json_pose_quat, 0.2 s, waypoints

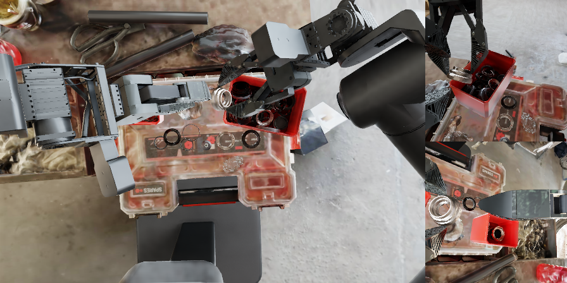R 327 -110 178, -25 67 -70, 96 23 -13, 44. L 321 -63 221, 8 -71 -70, -18 68 -71, 45. Camera 260 -83 769, -3 0 -100, -4 -100 0
{"right": {"position": [0.327, -0.110, 0.178], "rotation": [0.339, -0.590, -0.707, -0.192], "gripper": 0.044}, "left": {"position": [0.321, -0.063, 0.221], "rotation": [0.003, -0.100, 0.917, -0.385], "gripper": 0.045}}

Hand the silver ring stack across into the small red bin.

{"right": {"position": [0.328, -0.110, 0.178], "rotation": [0.339, -0.590, -0.707, -0.193], "gripper": 0.000}, "left": {"position": [0.323, -0.094, 0.190], "rotation": [0.004, -0.100, 0.918, -0.385], "gripper": 0.046}}
